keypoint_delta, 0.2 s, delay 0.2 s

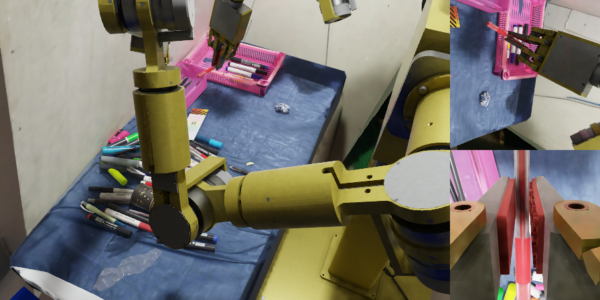R -22 696 974, -22 97 10, 74 23 -63, 8. L -112 456 730, 6 61 79, 16 -79 59, 82. Camera 865, 0 74 67, 100 0 0

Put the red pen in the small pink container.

R484514511499499497492497503 L500500500501497503499504497
